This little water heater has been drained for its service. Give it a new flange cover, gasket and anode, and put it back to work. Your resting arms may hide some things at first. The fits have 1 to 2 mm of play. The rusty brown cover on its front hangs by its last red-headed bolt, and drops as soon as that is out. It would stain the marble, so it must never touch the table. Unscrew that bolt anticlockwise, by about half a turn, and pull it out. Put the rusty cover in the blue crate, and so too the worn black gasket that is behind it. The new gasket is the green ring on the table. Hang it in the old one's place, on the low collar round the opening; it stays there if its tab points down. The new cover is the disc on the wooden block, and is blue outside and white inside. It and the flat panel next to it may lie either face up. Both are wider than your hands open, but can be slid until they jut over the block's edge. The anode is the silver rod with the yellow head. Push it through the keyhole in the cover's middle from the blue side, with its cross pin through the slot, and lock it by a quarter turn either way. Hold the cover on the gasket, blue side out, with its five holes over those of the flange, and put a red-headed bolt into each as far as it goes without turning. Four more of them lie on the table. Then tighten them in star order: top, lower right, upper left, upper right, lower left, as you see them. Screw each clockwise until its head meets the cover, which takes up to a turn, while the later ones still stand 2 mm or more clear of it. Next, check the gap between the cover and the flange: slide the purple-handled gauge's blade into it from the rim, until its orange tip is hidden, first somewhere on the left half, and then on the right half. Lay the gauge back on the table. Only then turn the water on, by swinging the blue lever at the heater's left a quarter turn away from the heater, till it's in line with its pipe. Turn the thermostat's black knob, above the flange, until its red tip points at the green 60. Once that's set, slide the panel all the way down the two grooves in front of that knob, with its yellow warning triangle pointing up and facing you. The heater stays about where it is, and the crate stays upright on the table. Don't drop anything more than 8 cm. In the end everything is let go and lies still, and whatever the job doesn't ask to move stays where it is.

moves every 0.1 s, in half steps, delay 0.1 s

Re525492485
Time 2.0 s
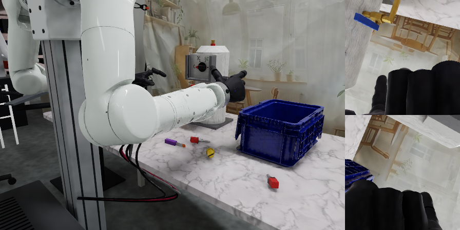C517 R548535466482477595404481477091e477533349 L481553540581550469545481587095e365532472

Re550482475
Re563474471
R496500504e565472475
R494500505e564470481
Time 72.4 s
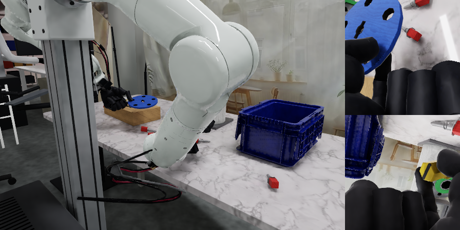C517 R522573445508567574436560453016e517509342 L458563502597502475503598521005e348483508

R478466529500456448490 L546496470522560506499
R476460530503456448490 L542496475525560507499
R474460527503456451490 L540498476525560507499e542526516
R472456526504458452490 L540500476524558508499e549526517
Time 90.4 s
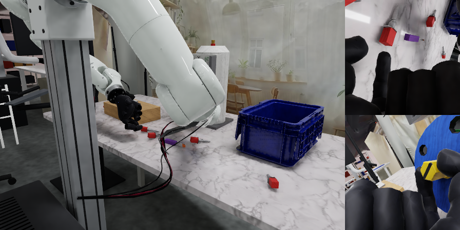C517 R518559496547479586580471448016e510525365 L466583478545585527551501414022e369495515

R500490503474484467490
R500490503474482467490
R501492504487490480490
R501492504499498493490
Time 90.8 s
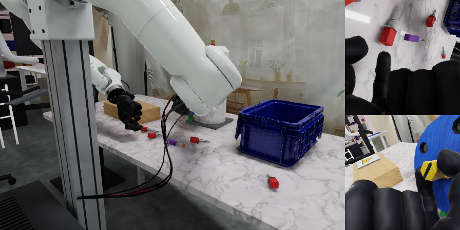C517 R518558496534487593576445465016e516520365 L466583478545585527551501414022e369495515

hold
hold
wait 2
R500500503493494493490
R503500506489490485490
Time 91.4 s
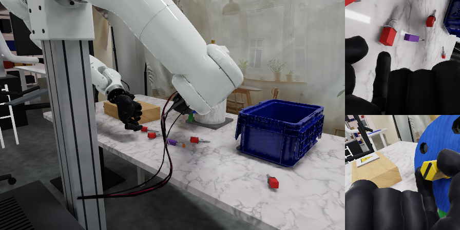C517 R518558496532487594575442467016e517519366 L466583478545585527551501414022e369495515

R508494509495494488490
R507496507
R505504506
R505504506
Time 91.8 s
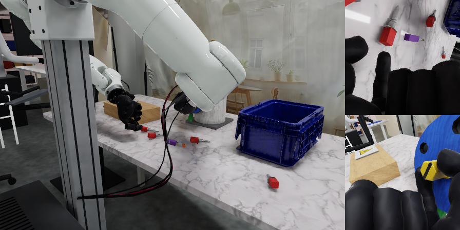C517 R518558497529489595572437471016e519518368 L466583478545585527551501414022e369495515

R508502506
R507500507
R504500504
R503498503
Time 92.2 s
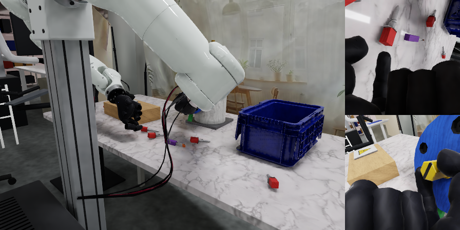C517 R519559498528489595572437471016e519519369 L466583478545585527551501414022e370495515

R504498502
R504498502
R504498502
R500500500
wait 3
L522504488
L542506475499502499500
L533502477
L530506483
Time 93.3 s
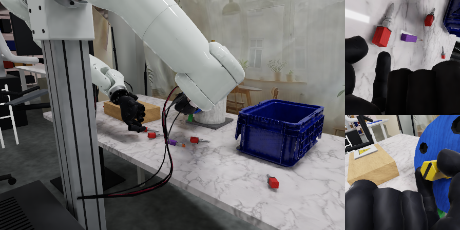C517 R519559498528489595572437471016e519519369 L470583476545585527551500414022e373497515

L532510484
L529506481
L519512491
L513518496
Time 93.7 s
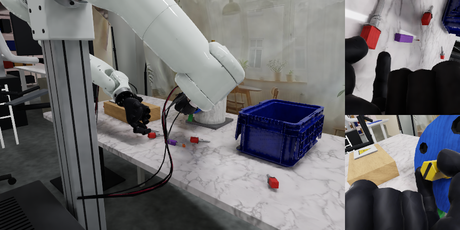C517 R519559498528489595572437471016e519519369 L475585473545585527550500414022e377500514

L513518496
L509512495
L506512497
L504514499
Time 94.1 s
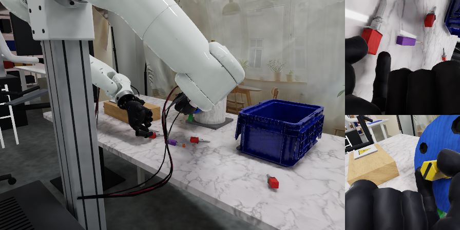C517 R519559498528489595572437471016e519519369 L477588473545585527551500414022e380502514

L503516500
L503516497
L503514497
L503508497499502501476
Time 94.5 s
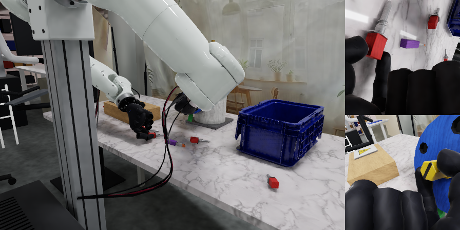C517 R519559498528489595572437471016e519519369 L478591473545585527551500414022e381503513

L501502499500502500476
L501500499500500500488
L501500499500500500488
L501500499500500500488
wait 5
L500478500
L501454501
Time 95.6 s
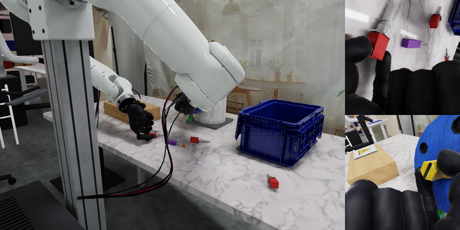C517 R519559498528489595572437471016e519519369 L478591472545585526550500413016e382503513

L511434515499496499490
L522426526496490498490
L534414539494484497490
L541404547493482496490
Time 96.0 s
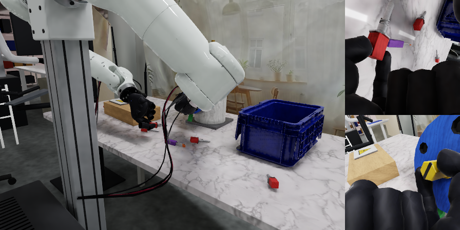C517 R519559498528489595572437471016e519519369 L480579475543586526554498416016e379499515

L549392555493480496490
L555386558492478497490
L562392554490476495490
L563404547489478494490
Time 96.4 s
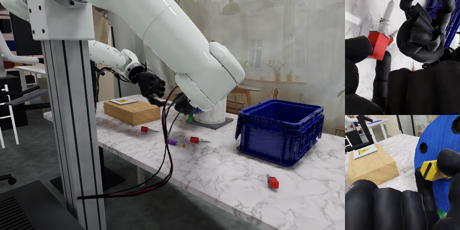C517 R519559498528489595572437471016e519519369 L490558485540588526566492425016e378494518

L565428532486480497490
L567444522486482497490e534516498
L583460510482480495490e550530492
L598468502475476493490
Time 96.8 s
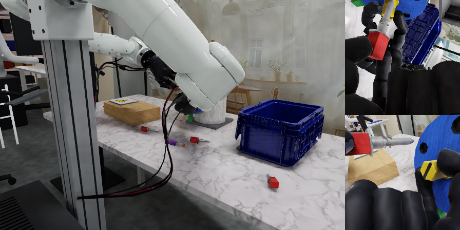C517 R519559498528489595572437471016e519519369 L503545491538590522576483437016e383493518

L564484498483486497490
L523494501494496497490
hold
hold
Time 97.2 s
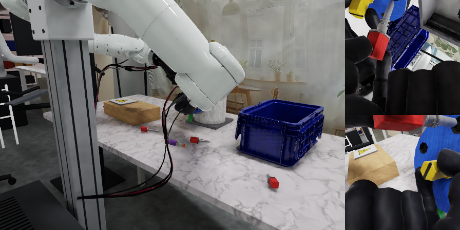C517 R519559498528489595572437471016e519519369 L513542490538591517580476445016e390497517

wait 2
L504502504
L507506507
L507508507
L508506506
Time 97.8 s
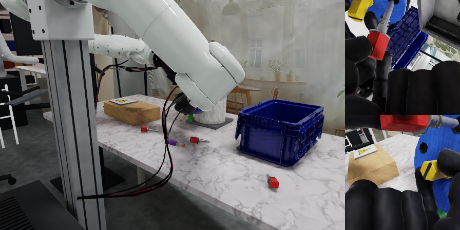C517 R519559498528489595572437471016e519519369 L514543492539591517580476446016e391498517

L510506507
L508506506
L507504507
L510504507
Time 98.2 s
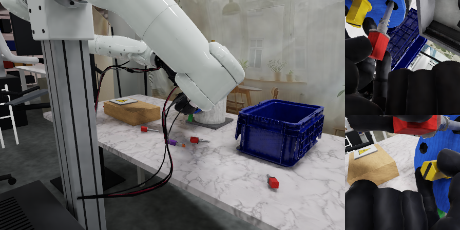C517 R519559498528489595572437471016e519519369 L515544493539591517581476446016e392498516

L510504507
L508504506
L508504509
L508504509
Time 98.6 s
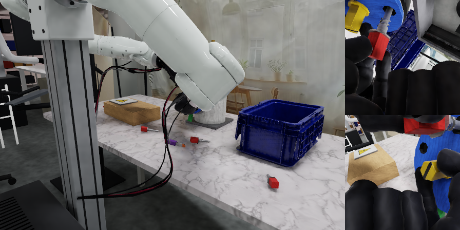C517 R519559498528489595572437471016e519519369 L517545495539591517580476446016e394498516

L508506509
L508506509
L507506507
L507506507
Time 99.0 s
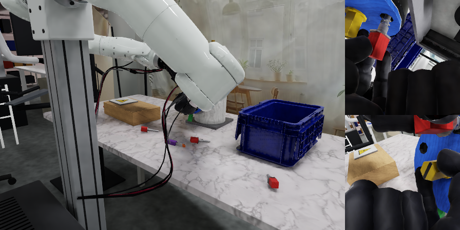C517 R519559498528489595572437471016e519519369 L518545497539591516580475446016e396498516

L510506510
L507506510
L508506512
L509506513
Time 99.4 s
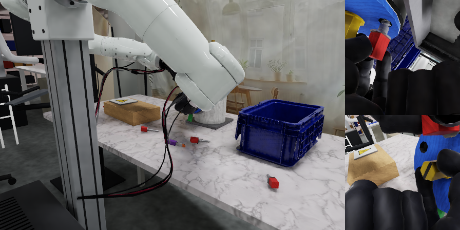C517 R519558498528489595572437471016e519519369 L520546498539591516580475445016e397498516

L500500500500500500490
L500500500
hold
hold
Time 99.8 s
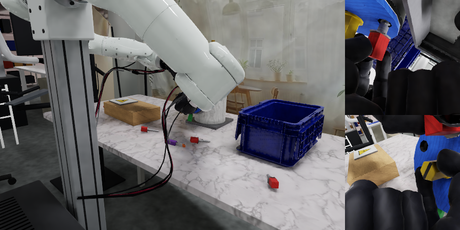C517 R519558498528489595572437471016e519519369 L520546498539591516580475445016e398498516

L503502506
L505504512
L507506513
L500500500500500500490
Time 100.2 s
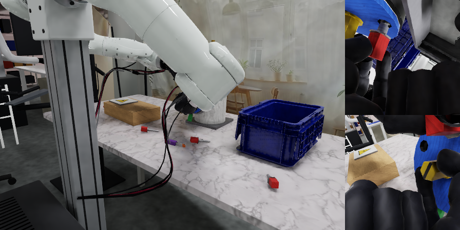C517 R519558498528489595572437471016e519519369 L520546498539591514579474445016e398498516

L500500500
hold
hold
hold
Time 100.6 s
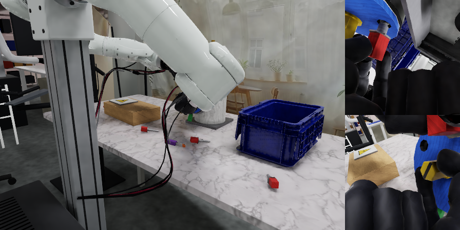C517 R519558498528489595572437471016e519519369 L521546498539591515579474445016e398498516

L495496494
L488494487
L485492481
L485490481
L485490481
